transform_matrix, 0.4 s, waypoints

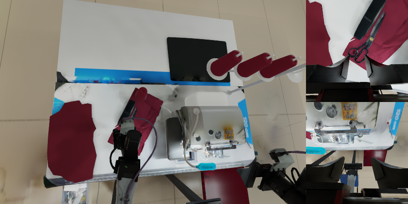R 273 -302 312, 47 -3 -88, -3 -100 1, 87. L 425 201 84, 58 16 -80, 11 -99 -11, 50. Camera 447 202 852, 19 -20 -96, -4 -98 20
right matrix: 0.883 -0.033 0.468 0.273 -0.023 -0.999 -0.027 -0.302 0.469 0.013 -0.883 0.312; gripper: 0.087
left matrix: 0.808 0.111 0.578 0.425 0.023 -0.987 0.156 0.201 0.588 -0.113 -0.801 0.084; gripper: 0.050

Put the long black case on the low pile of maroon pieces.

right matrix: 0.883 -0.033 0.469 0.273 -0.023 -0.999 -0.027 -0.302 0.469 0.013 -0.883 0.312
left matrix: 0.774 -0.195 0.603 0.490 -0.180 -0.980 -0.085 0.196 0.608 -0.042 -0.793 0.108; gripper: 0.057
